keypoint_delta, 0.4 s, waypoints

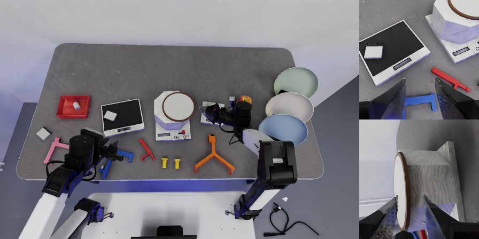R 132 833 425, -84 27 47, 28 96 -7, 28. L -223 734 238, 24 70 67, 94 0 -33, 33. Camera 942, 3 91 41, 100 -3 0

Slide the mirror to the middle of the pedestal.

R492467509506561484538556488 L500499501503501497495501500
